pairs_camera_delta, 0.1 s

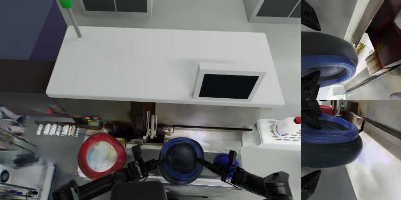R 274 362 1241, -71 -16 69, 56 46 68, 95. L 97 352 1246, 74 -9 67, 58 -41 -70, 95. Camera 1342, -1 -47 -88

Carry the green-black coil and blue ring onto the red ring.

R: position x=-4 y=+1 z=+1 rotation rx=+0.0 ry=-0.1 rz=+0.0 | L: position x=+3 y=+2 z=+1 rotation rx=-0.1 ry=-0.1 rz=-0.2 grip=-1
